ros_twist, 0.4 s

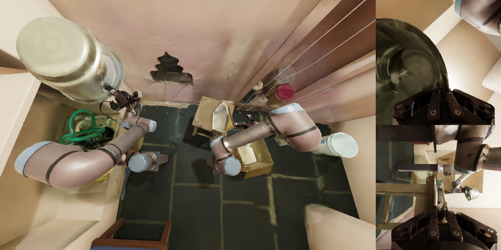R 343 -409 180, 4 100 0, 1 0 100, 23. L 340 339 725, -11 -6 99, -68 -72 -12, 7. Camera 71 -22 1146, 25 2 -97, 4 -100 -1

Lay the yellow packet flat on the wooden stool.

right_twist: {linear: {x: 0.002, y: 0.000, z: -0.009}, angular: {x: 0.00, y: 0.00, z: 0.00}}
right_gripper: {position: 0.000}
left_twist: {linear: {x: 0.000, y: 0.000, z: 0.000}, angular: {x: 0.00, y: 0.00, z: 0.00}}
left_gripper: {position: 0.000}
